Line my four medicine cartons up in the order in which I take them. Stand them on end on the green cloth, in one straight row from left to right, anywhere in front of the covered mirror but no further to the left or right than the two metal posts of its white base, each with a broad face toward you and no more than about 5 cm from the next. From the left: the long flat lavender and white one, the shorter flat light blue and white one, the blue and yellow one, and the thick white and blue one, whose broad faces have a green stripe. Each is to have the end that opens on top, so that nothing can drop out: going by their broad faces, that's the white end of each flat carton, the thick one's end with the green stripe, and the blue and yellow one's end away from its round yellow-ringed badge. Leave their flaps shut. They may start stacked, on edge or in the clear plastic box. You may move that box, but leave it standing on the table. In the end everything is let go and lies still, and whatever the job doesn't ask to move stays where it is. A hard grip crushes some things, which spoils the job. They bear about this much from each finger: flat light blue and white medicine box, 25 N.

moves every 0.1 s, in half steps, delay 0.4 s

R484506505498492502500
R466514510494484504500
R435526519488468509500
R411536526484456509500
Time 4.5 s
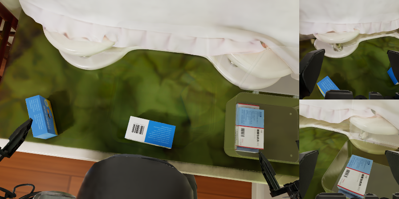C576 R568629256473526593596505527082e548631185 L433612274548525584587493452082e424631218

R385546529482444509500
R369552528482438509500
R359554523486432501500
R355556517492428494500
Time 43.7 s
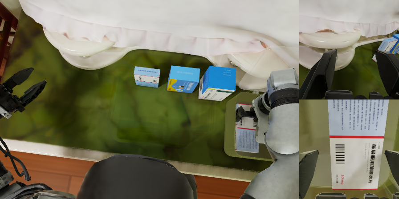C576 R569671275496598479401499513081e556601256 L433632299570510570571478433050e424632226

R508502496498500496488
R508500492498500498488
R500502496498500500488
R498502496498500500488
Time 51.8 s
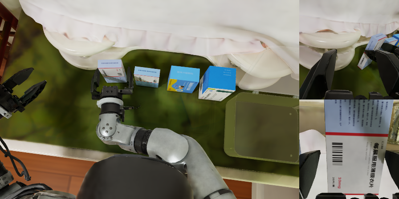C576 R473652311499520598400501498077e513623253 L433632299570510570571478433050e424632226

R495482476500486502500
R495474472502480502500
R488462461502472502500
R486454453502466502500e536448536
R493448436502450502500e554434540
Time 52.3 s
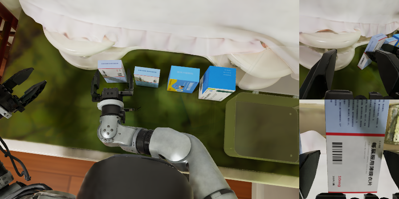C576 R474652309496521598400501496077e516621255 L433632299570510570571478433050e424632226

R504454424498438500500
R516476421494434500500
R506480422498430504500
R501490442498446504500
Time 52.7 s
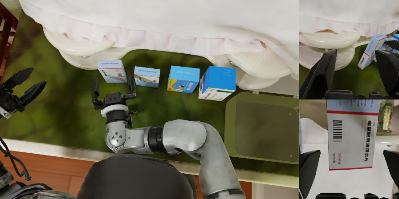C576 R472643302476518595403501475077e525615260 L433632299570510570571478433050e424632226

R500490460502464504500
R493490478502480502500e502482502
R496490490502490502500e494486504
R496492498
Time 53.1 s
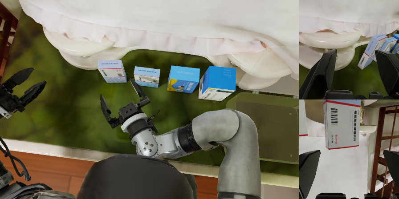C576 R477642292446522581417500445077e536607263 L433632299570510570571478433050e424632226

R500496500
R498494502
R498494502
R500494502
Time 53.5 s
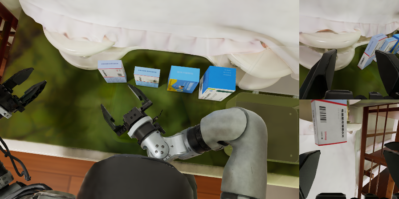C576 R476641289438522576422500437077e538604263 L433632299570510570571478433050e424632226

R500494502
R500496502
hold
hold
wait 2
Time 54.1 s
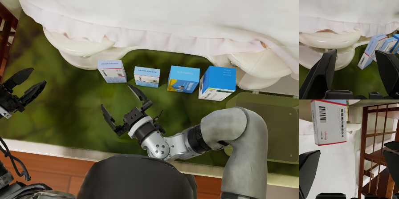C576 R476641289438521576422500437077e538604263 L433632299570510570571478433050e424632226

hold
hold
hold
hold
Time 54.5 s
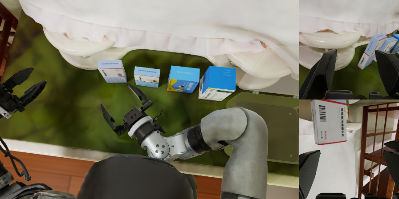C576 R476641289438521576422500437077e538604263 L433632299570510570571478433050e424632226

hold
hold
hold
hold
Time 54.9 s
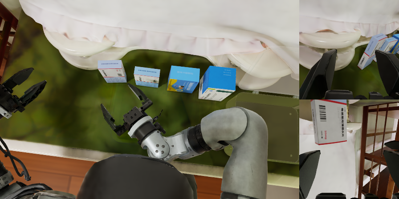C576 R476641289438521576422500437077e538604263 L433632299570510570571478433050e424632226

hold
hold
hold
hold
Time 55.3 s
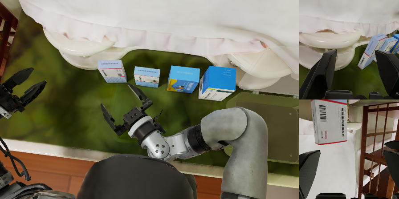C576 R476640289438521576422500437077e538604263 L433632299570510570571478433050e424632226

done
